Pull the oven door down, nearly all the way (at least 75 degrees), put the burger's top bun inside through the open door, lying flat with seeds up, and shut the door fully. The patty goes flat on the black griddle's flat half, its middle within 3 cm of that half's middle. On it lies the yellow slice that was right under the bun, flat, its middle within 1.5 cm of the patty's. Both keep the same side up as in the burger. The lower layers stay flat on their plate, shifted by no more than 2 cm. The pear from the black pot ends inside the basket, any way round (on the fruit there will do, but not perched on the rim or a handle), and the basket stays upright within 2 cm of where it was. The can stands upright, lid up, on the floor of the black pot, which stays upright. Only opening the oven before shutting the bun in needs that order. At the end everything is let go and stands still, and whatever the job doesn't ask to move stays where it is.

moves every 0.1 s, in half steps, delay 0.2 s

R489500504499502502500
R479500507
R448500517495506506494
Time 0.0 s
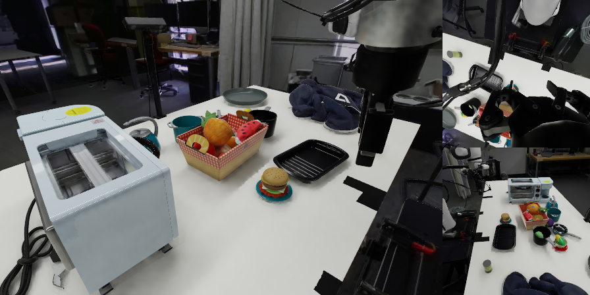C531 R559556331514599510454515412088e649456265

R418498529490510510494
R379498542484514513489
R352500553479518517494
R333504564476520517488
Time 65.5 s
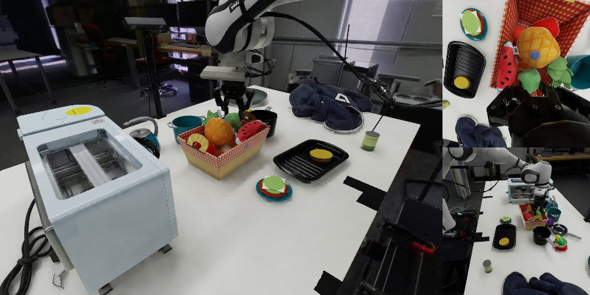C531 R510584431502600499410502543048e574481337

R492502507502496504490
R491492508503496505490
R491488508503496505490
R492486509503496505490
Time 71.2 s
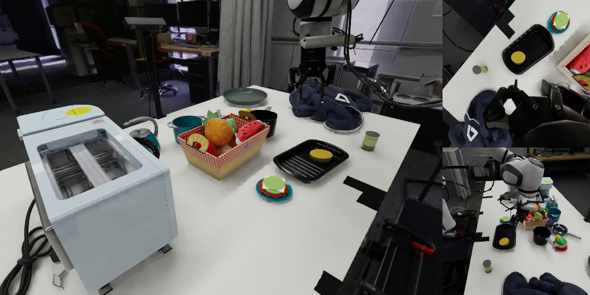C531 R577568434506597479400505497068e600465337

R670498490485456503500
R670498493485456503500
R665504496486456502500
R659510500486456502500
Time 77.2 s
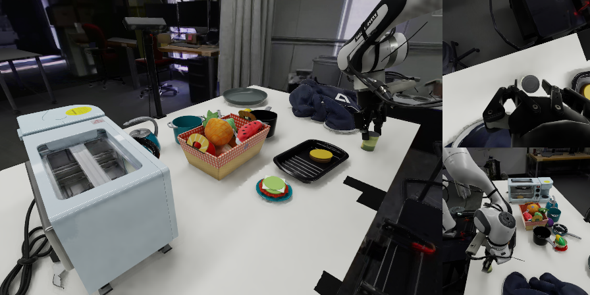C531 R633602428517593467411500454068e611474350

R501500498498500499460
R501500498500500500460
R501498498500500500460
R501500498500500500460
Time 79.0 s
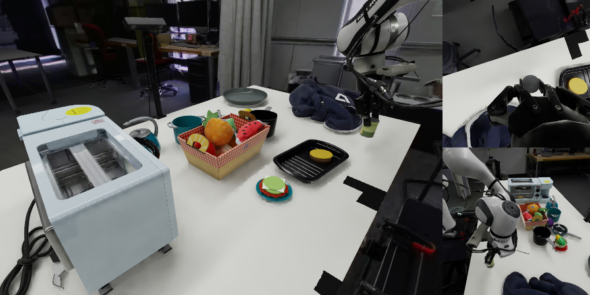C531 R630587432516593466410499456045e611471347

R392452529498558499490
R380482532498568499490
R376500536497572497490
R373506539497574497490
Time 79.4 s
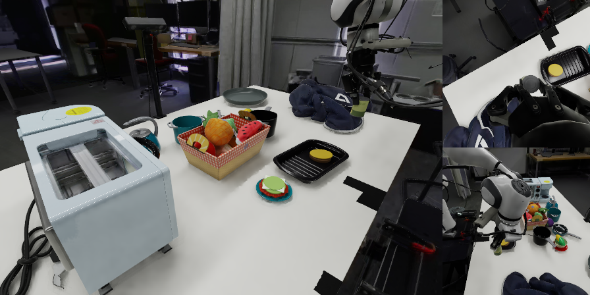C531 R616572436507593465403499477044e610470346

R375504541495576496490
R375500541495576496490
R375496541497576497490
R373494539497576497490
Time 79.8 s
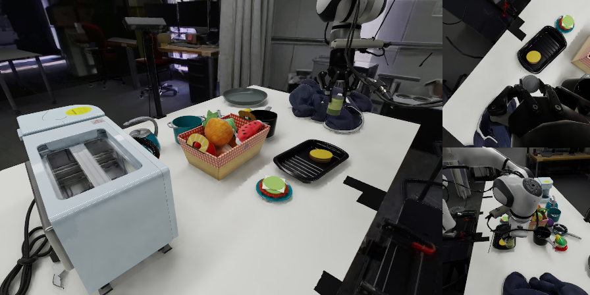C531 R597572441493593464401499516044e606475350

R373494539497578497490
R374496542500578497490
R373500547500578497490
R371502545501578496490
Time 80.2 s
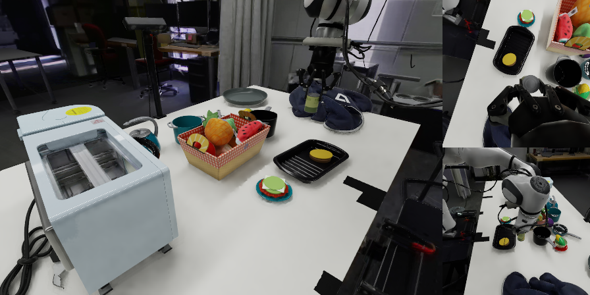C531 R577572445479592467415500553044e603478351

R372502544501578498490
R372502544503578497490
R375502543501580498490
R387504538501572498490
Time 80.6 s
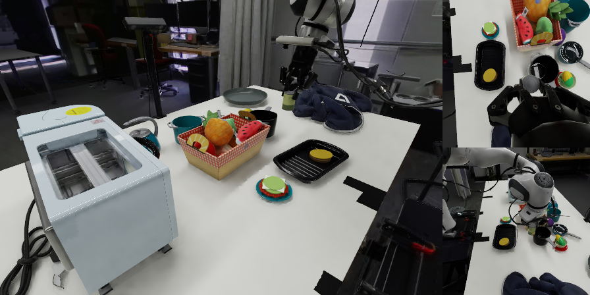C531 R558571451469592478442500581044e598479351

R401506534501566498490
R430528526501552498490
R454550522501540498490
R482578516501524498490
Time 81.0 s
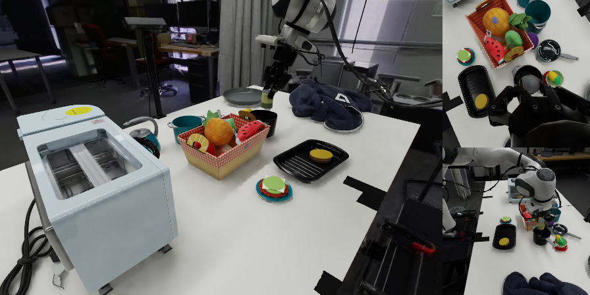C531 R540571456463592490474501596044e592481350

R501596511501514498490
R509602508501508498490
R509602505
R505584504
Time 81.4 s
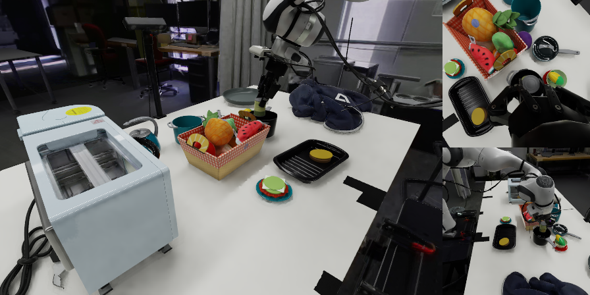C531 R536582458463593493486502599044e589485351

R500568503
R500552503
R500540503506498502490
R500528503506498502490
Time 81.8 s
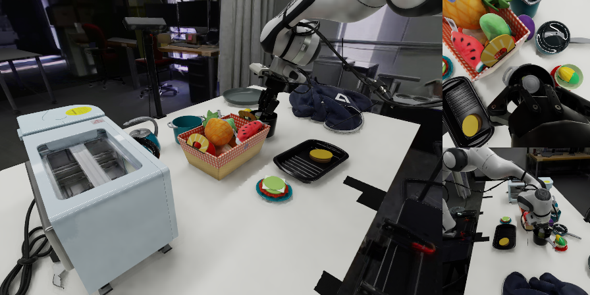C531 R537595458464593493488503599044e587490353

R502518501505498504490
R502508501
R502502501505496504490
hold
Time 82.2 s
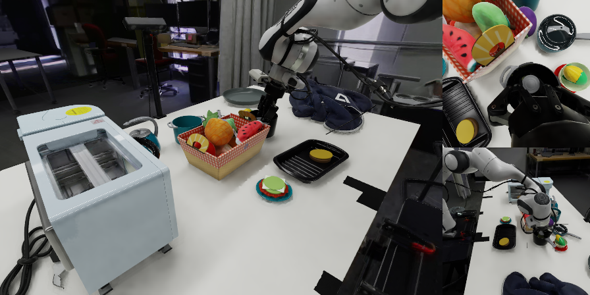C531 R537600458464593494489502599044e587492354

hold
hold
R501504498
R503504497
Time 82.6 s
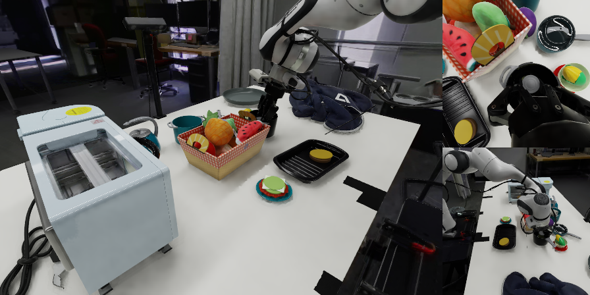C531 R537600458463593494488501599044e587492354

R504504495
R503504493
R503502493
R503502493
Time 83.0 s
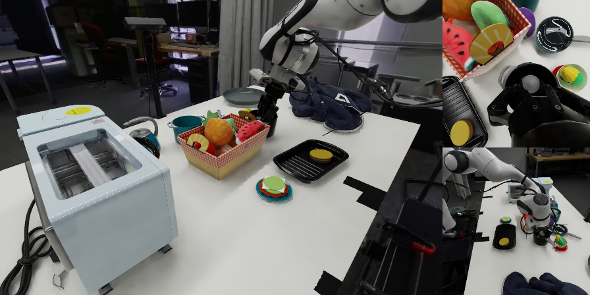C531 R536600459463593496487499599044e587492354

R503502493
R503502493498500499514
R502502494498500499512
R501502496498500499512
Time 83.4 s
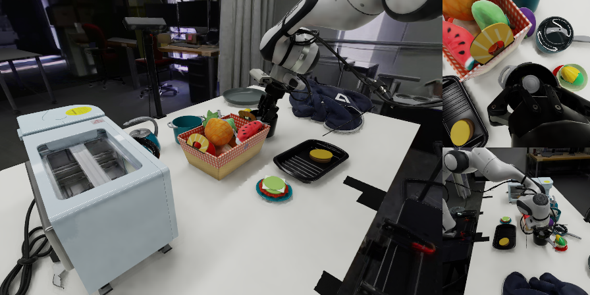C531 R537600459463593496487499599044e587491354

R500502497498500499506
hold
hold
hold
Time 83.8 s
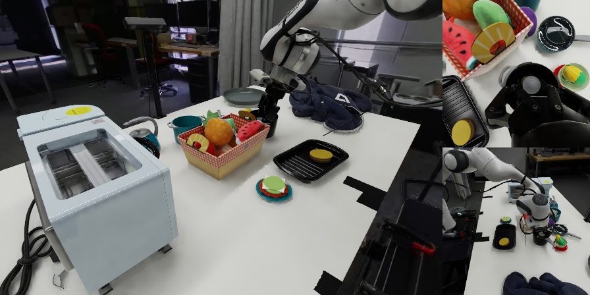C531 R537600458463593496487500599057e587491354

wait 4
R500488497
R502476494
R502442494498500499505
R502408494498500499505
R507370485498500499514
R515346471498500496510
R525342459498502496519
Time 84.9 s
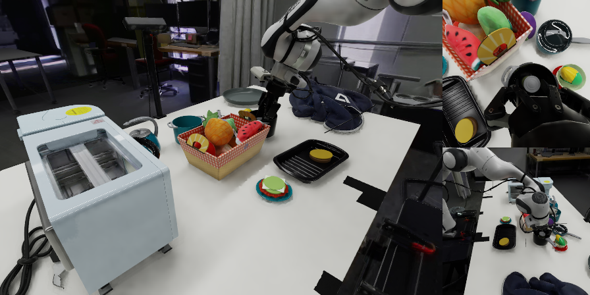C531 R537596457462592496487499599063e588488352

R531348448497502495510
R530378450498502493514
R528408456496504492500
R521440468496504492505
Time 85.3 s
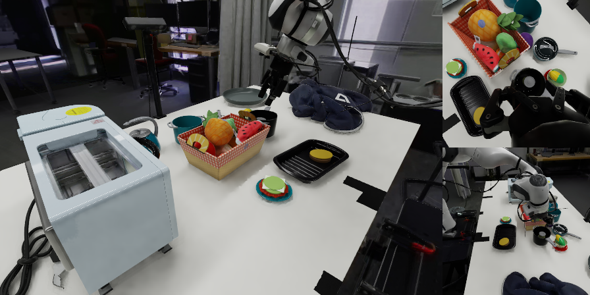C531 R538575454460592496486498599083e592477346

R518462478496504492500
R514478488496504492500
R512484494496504492500
R510484498496504492500
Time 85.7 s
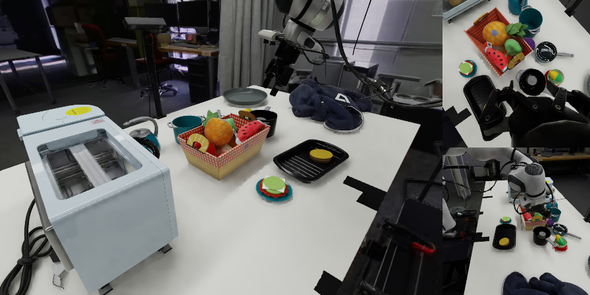C531 R540567449460591496486499599088e594471341

R509480502498504493500
R509480502499504492500
R505480504499502494500
R502484504
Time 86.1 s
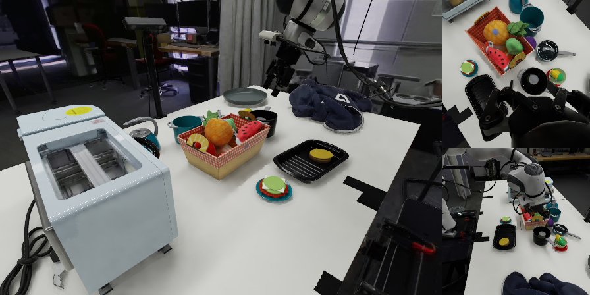C531 R541567449461592495487500599088e594470340

R499490504
R501498506
R499504504
R499506504
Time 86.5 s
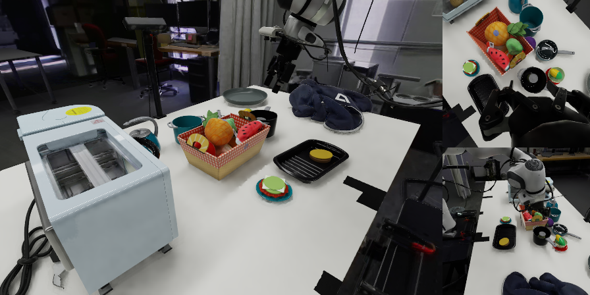C531 R541565448463593495487500599088e594470339

R499506504
R499506504
R499506504
R499504504
R499504504
R499502504
hold
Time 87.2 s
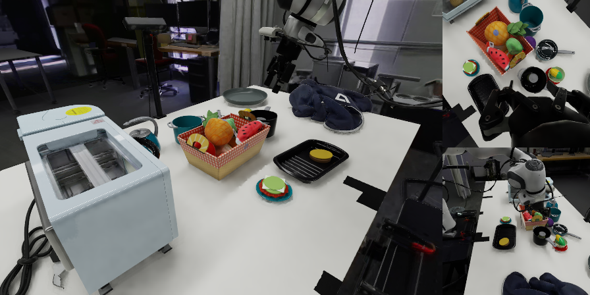C531 R541565449463593495487500599088e594470340

hold
hold
hold
hold
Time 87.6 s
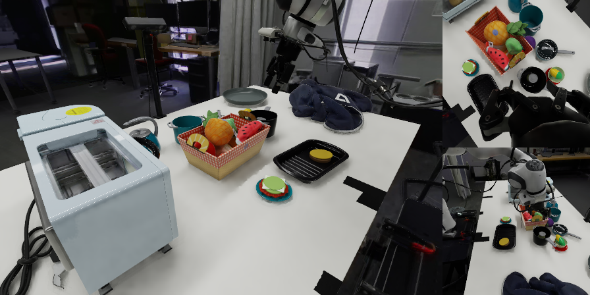C531 R541565449463593495487500599088e594470340

hold
hold
hold
hold
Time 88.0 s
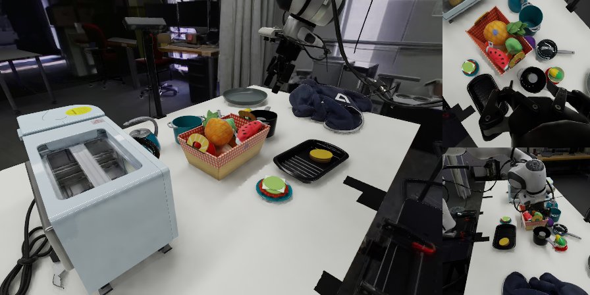C531 R541565449463593495487500599088e594470340

hold
hold
hold
hold
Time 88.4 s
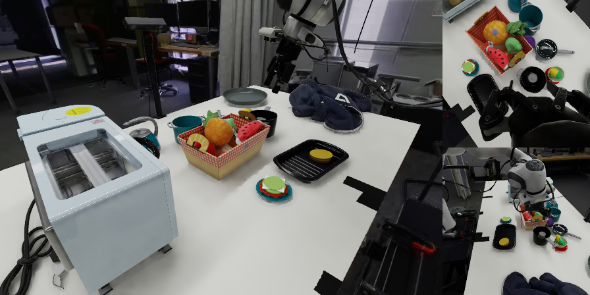C531 R541565449463593495487500599088e594470340

hold
hold
hold
hold
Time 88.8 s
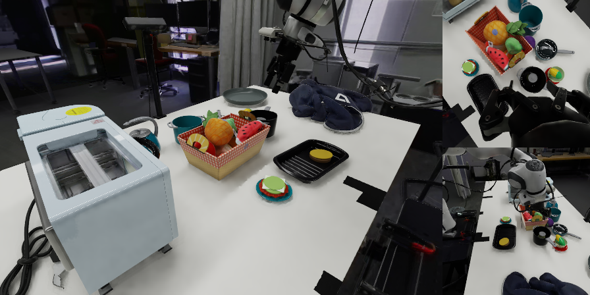C531 R541565449463593495487500599088e594470340

done
